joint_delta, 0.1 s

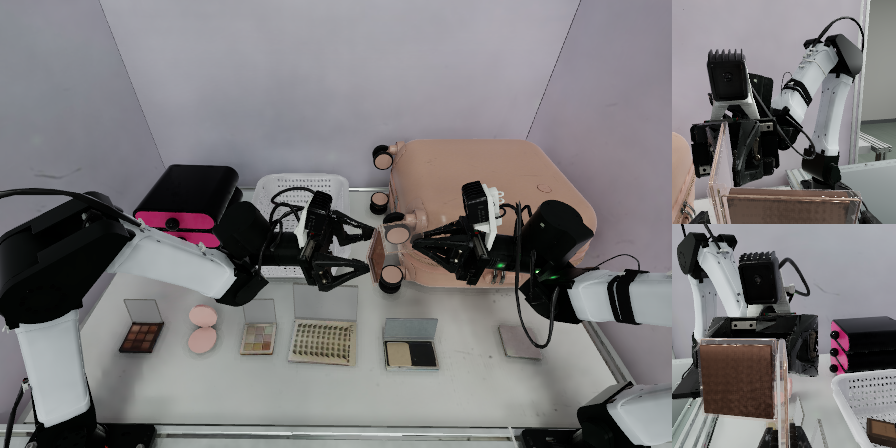R joints 28 74 28 57 -58 11, 220 -128 299, 7 99 10, 100 -6 -4, 4. L joints -50 110 56 76 51 -18, 195 -42 308, -23 -94 24, -97 24 0, 68. Camera -166 0 682, 75 1 -67, 1 -100 0

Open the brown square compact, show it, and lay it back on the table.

R487531524534456543496 L499497503494494501487
